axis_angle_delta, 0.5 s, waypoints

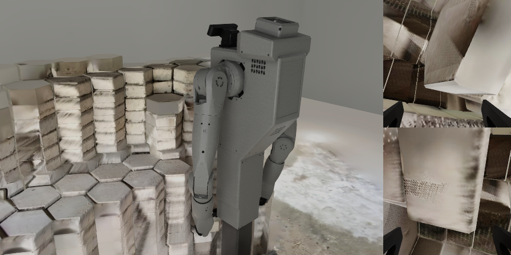R 264 -196 638, 74 60 -31, 23 20 95, 89. L 242 41 675, 74 -62 -26, -47 -20 -86, 79. Camera -1037 1148 1836, 73 -59 -34, -63 -78 0

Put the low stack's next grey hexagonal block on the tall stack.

right position: 0.1 0.4 -0.1; rotation: -0.22 -0.37 0.90 0.8; gripper: 9.0
left position: 0.3 0.0 -0.2; rotation: 0.71 -0.66 -0.24 9.9; gripper: 9.0
